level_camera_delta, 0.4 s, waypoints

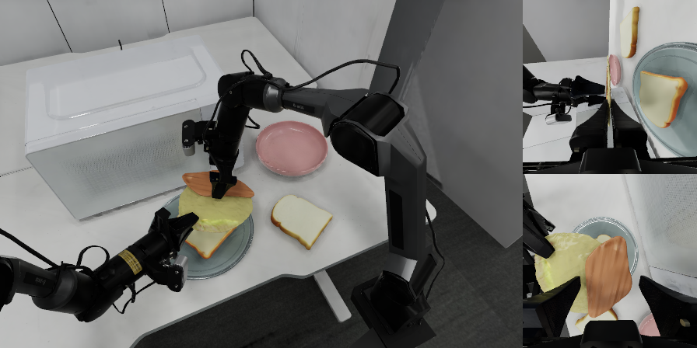R -99 581 471, -27 95 -15, -15 12 98, 99. L -139 583 357, 60 21 77, -18 98 -13, 3. Camera 727, 0 77 64, 100 0 0

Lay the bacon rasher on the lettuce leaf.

R504505495500500500501 L500500500500500500497
